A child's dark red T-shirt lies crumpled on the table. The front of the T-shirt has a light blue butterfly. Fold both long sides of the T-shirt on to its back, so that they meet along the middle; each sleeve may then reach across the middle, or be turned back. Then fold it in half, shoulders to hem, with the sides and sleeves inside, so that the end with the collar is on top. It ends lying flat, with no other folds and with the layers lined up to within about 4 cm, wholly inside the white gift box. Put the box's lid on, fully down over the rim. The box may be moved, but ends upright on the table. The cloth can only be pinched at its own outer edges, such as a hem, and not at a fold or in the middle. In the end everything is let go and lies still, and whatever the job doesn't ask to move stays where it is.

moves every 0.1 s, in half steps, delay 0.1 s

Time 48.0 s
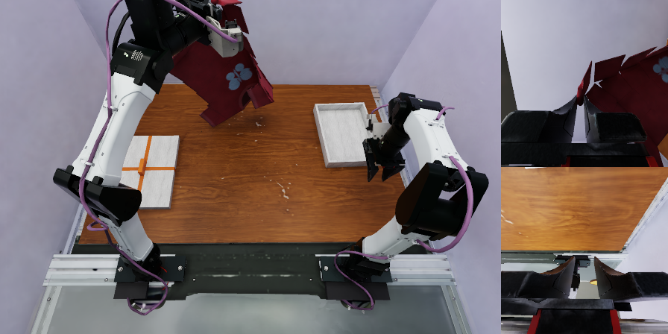C560 R596678341500600497600500501040 L478581404559504581501600495012

L492470481505498497490
L493476485
L496488491
hold
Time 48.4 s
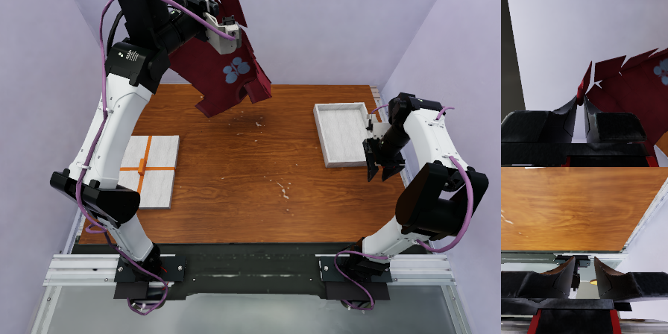C560 R596678341500600497600500501040 L477576402559499581502600499012

L501512504
L504516507
L504516507
L503514505
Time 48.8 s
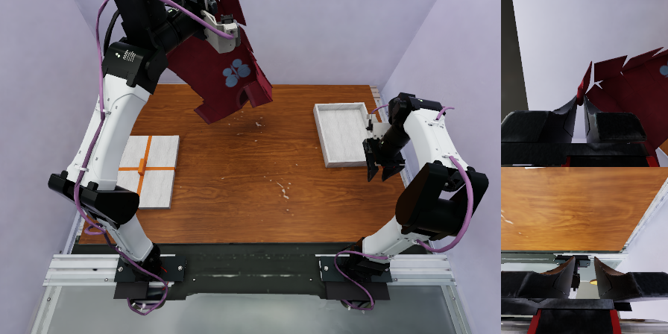C560 R596678341500600497600500501040 L477576401559499581503600499012

L503514505
L503514505
L503514505
L503514505
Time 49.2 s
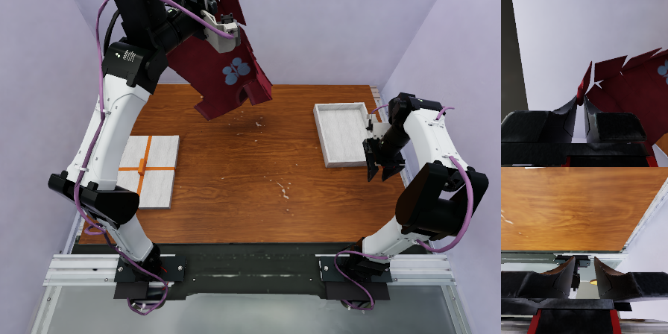C560 R596678341500600497600500501040 L477576401558499581503600499012

L505514505
L503512505
L503512505
L503512505
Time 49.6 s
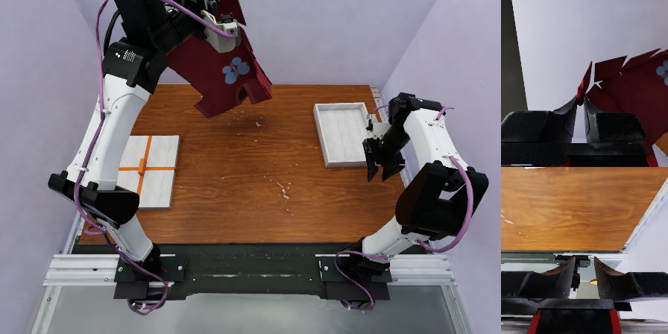C560 R596678341500600497600500501040 L476576401558499581503600498012

L503510505
L503508505
L501508506
L503508505
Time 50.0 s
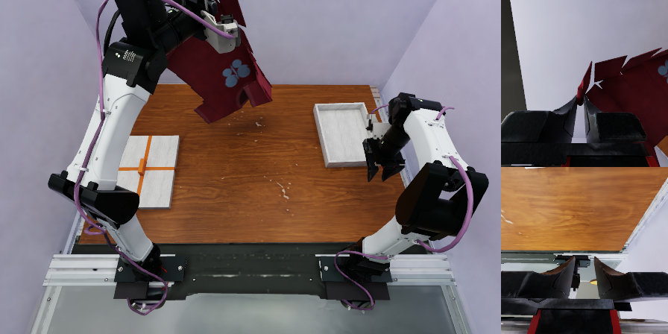C560 R596678341500600497600500501040 L477576401558500581503600498012

L503506503
L503506503
L501504504
hold
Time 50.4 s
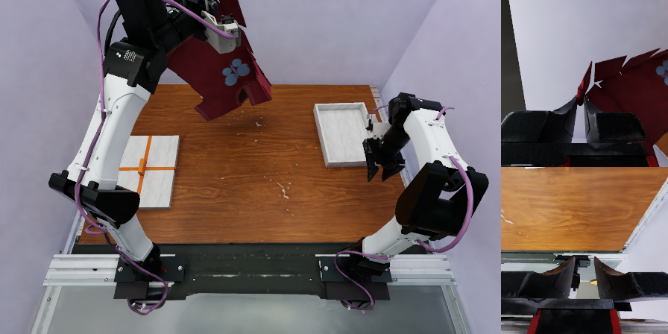C560 R596678341500600497600500501040 L477577402558500581503600497012

hold
hold
hold
hold
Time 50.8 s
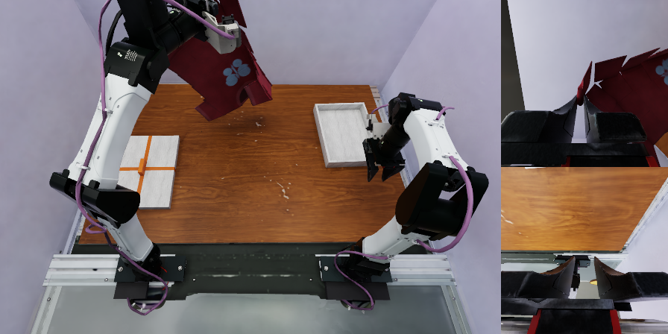C560 R596678341500600497600500501040 L477577402558501581503600497012

hold
hold
hold
hold
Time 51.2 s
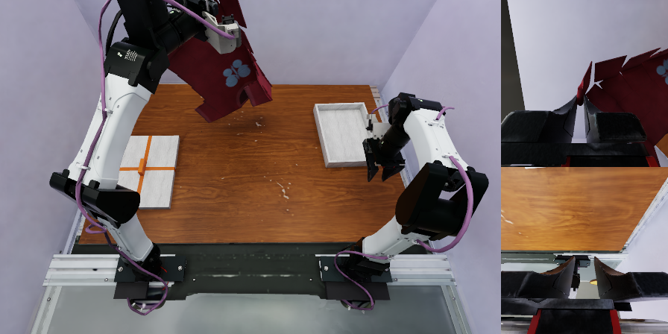C560 R596678341500600497600500501040 L477577402558501581503600497012

hold
hold
hold
hold
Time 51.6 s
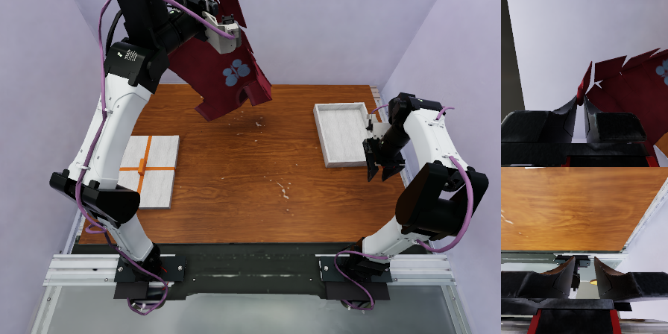C560 R596678341500600497600500501040 L477577402558501581503600497012

hold
hold
hold
hold
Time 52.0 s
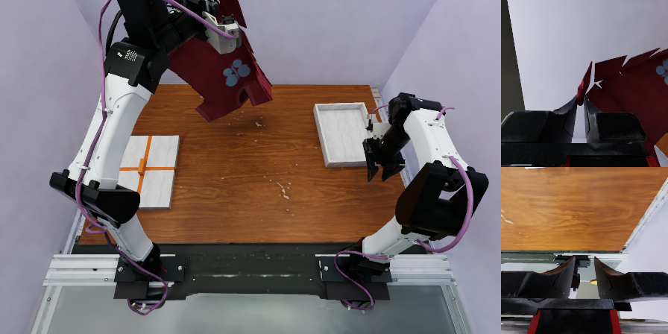C560 R596678341500600497600500501040 L477577402558501581503600497012

hold
hold
hold
hold
hold
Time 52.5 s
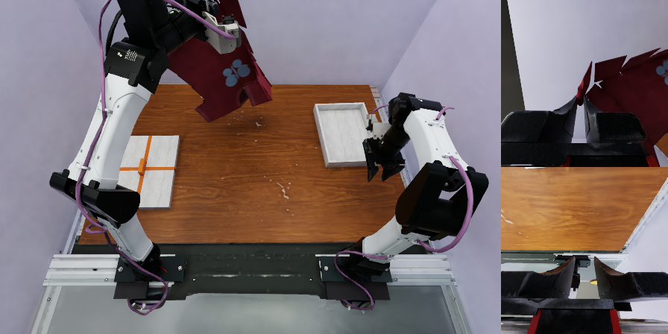C560 R596678341500600497600500501040 L477577402558501581503600497012

hold
hold
hold
hold
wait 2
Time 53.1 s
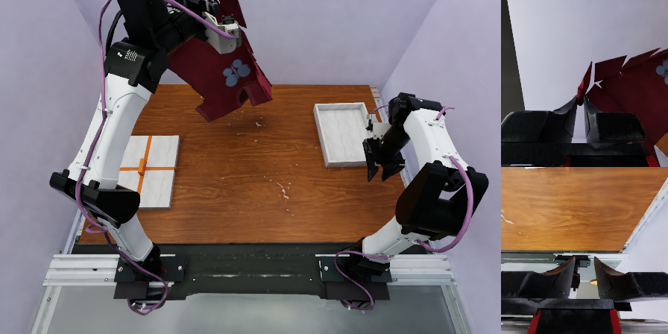C560 R596678341500600497600500501040 L477577402558501581503600497012

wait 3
L510518479493502506490
L518536463484502512490
L526556445476502520490
L530566427472502523490
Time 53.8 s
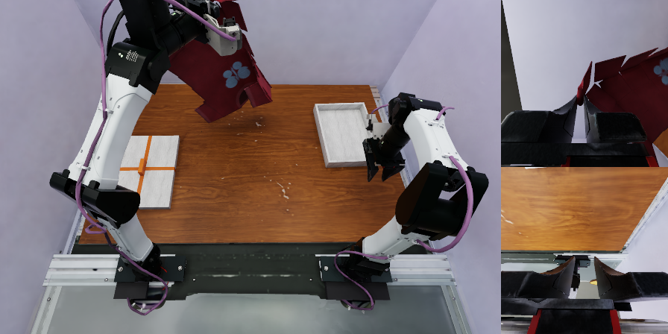C560 R596678341500600497600500501040 L479582401559507581500600491012

L526568418471500525490
L508548439480498519490
L505550441480496519490
L505560443476496522490
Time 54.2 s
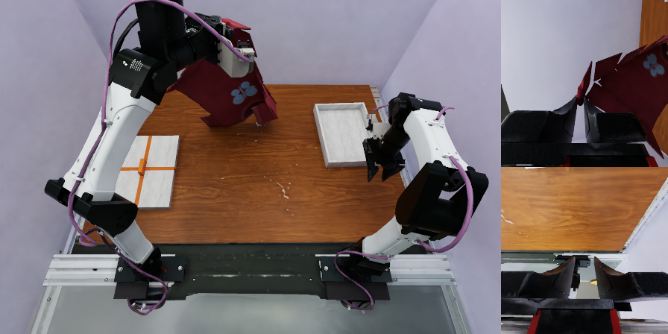C560 R596678341500600497600500501040 L484588391560520578491598481012

L515574433473496525490
L512558444478498519490
L509558440479494515490
L503558440480488511490
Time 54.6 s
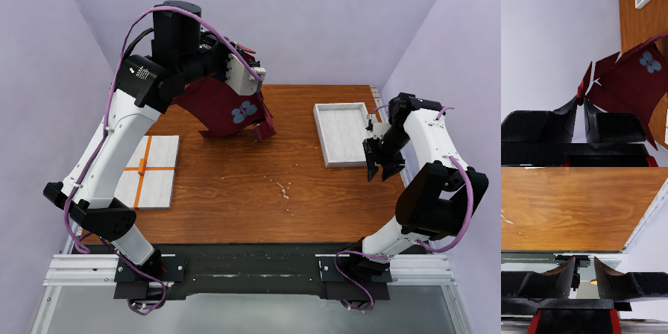C560 R596678341500600497600500501040 L489596384557534575482594471012

L507566431480486511490
L506552439483488508490
L505550441483486506490
L501552444482484504490
